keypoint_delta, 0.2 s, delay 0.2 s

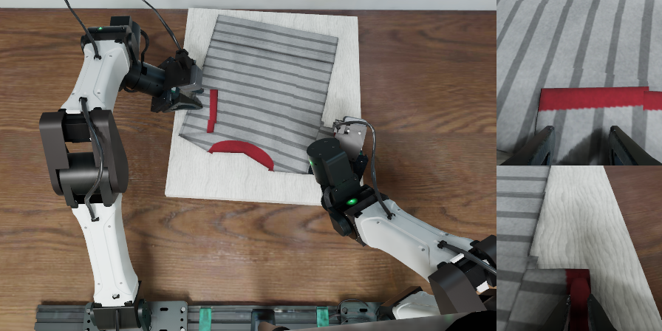R 193 801 329, 18 56 81, 97 1 -22, 11. L -104 796 426, 76 64 -1, -3 3 -100, 35. Camera 904, 1 95 33, 100 -1 0

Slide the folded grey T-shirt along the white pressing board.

R511496489502504495482503501 L504510471504496495500501504
